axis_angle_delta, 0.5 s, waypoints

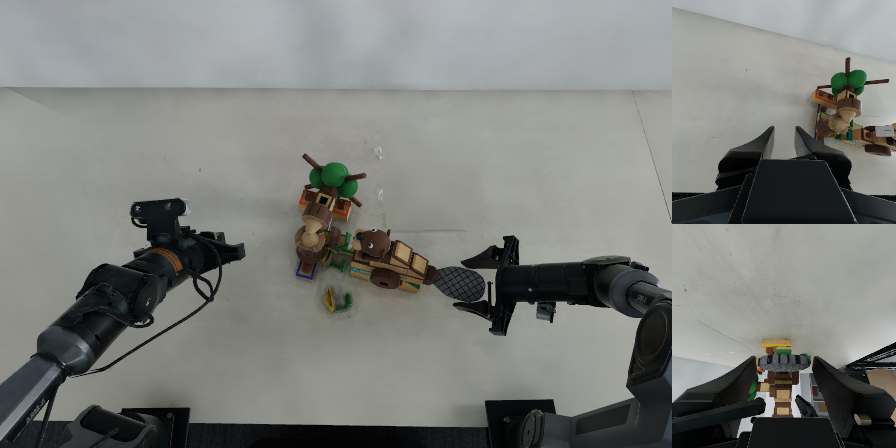R 246 -217 69, 19 68 -71, -96 27 0, 70. L 286 204 161, 61 -19 -77, -3 -98 22, 24. Camera 2 2 849, 42 1 -91, 1 -100 0

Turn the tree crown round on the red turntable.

right position: -2.8 -5.9 2.8; rotation: -0.76 -0.32 0.56 31.9; gripper: 7.1
left gripper: 2.5
